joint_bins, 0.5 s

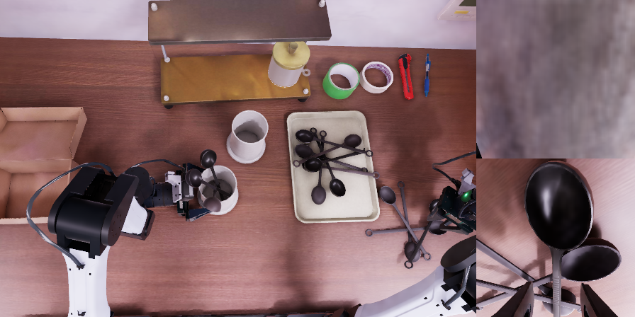R joints -49 130 101 -76 4 -12, 241 -531 50, -22 15 -96, -59 -81 0, 34. L joints -13 138 38 89 73 11, 313 16 51, 8 -100 -5, -100 -8 0, 84. Camera 150 2 864, 29 -5 -96, -1 -100 5

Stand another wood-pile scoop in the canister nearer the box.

127 131 123 135 128 127 91 128 128 128 128 128 128 191
